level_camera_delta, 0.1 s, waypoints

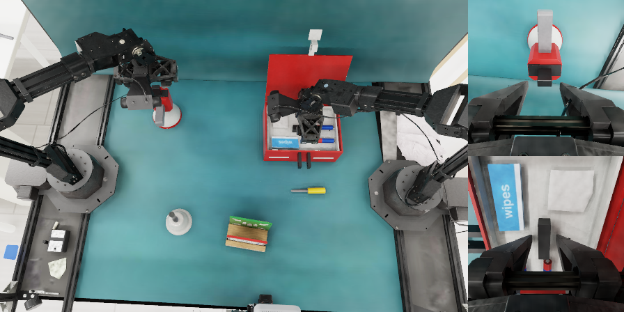R 200 906 418, -3 100 0, 2 0 100, 33. L -217 792 490, -2 99 12, -100 -1 -6, 40. Camera 988, 0 94 34, 100 0 0

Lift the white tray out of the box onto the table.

R499500500500500500467 L500500500501500499501
